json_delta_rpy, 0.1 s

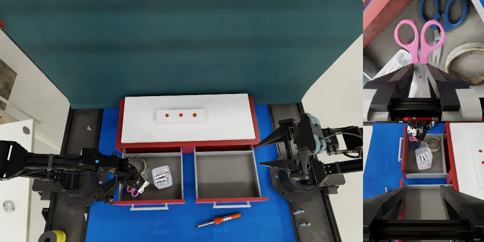R 1 -192 430, 1 83 -55, 100 -1 0, 45. L -12 205 97, -13 -25 -96, 61 74 -28, 14. Camera -158 30 1012, 41 0 -91, -2 -100 0

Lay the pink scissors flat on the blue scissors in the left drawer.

{"right": {"position": {"x": 0.0, "y": -0.5, "z": 0.2}}, "left": {"position": {"x": -0.1, "y": 0.0, "z": -3.1}, "rotation": {"roll": 0.0, "pitch": 0.0, "yaw": -0.1}, "grip": 0.00}}
